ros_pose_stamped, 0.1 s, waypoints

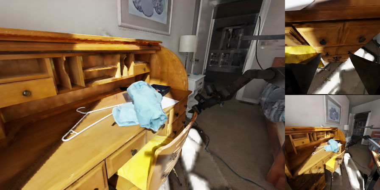R 523 -315 115, 76 -11 -64, -15 -99 -1, 77. Camera 355 553 534, 54 -77 -35, -82 -57 -1
pose: {position: {x: 0.5226, y: -0.3148, z: 0.1145}, orientation: {x: 0.902, y: -0.072, z: 0.425, w: 0.029}}
gripper: {position: 0.0770}

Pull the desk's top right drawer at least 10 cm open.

pose: {position: {x: 0.5300, y: -0.3069, z: 0.1092}, orientation: {x: 0.897, y: -0.070, z: 0.436, w: 0.030}}
gripper: {position: 0.0753}
